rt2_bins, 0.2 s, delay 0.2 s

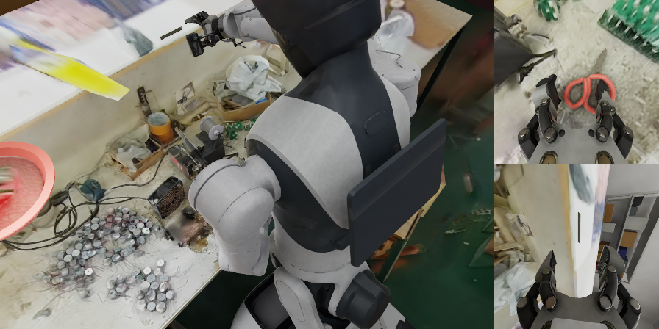R 700 -160 401, 85 29 -43, 44 3 90, 82. L 356 -132 16, 67 -38 -64, -58 -80 -13, 68. Camera -304 467 1132, 47 -41 -78, -66 -76 0

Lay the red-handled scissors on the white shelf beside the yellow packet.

0 128 128 128 128 128 128 82 128 128 128 128 128 129 225
